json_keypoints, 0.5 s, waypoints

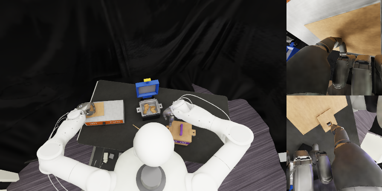R 390 -141 170, -41 -9 -91, -87 -26 42, 55, tips -47 -66 205, -45 -134 203, -23 -72 106, -6 -78 95, 15 -80 89. L 506 425 98, 19 -34 -92, 91 41 4, 0, tips -37 95 191, -37 102 192, -18 76 104, 0 81 93, 21 83 87. Camera 10 32 1243, 48 1 -88, 2 -100 0
{"right": {"points": [438.5, -129.8, 279.5, 422.5, -131.1, 154.7, 356.9, -150.6, 186.1], "thumb": [-47.3, -65.8, 205.3], "index": [-45.5, -133.7, 202.9], "middle": [-23.3, -71.9, 106.0], "ring": [-5.5, -77.5, 94.7], "little": [15.2, -79.8, 88.6]}, "left": {"points": [483.5, 466.1, 208.4, 515.4, 429.0, 98.4, 497.2, 420.8, 97.7], "thumb": [-37.2, 95.2, 191.0], "index": [-37.3, 102.0, 191.9], "middle": [-18.2, 76.0, 103.9], "ring": [-0.2, 81.3, 92.9], "little": [20.6, 83.0, 86.7]}}

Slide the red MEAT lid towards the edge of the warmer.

{"right": {"points": [438.5, -130.0, 279.5, 423.4, -131.1, 154.4, 356.1, -151.1, 186.5], "thumb": [-47.3, -66.1, 205.3], "index": [-45.1, -132.8, 202.9]}, "left": {"points": [447.0, 461.9, 206.8, 477.7, 425.2, 96.3, 459.5, 417.0, 95.8], "index": [-37.2, 101.9, 191.8], "little": [20.6, 82.9, 86.8]}}
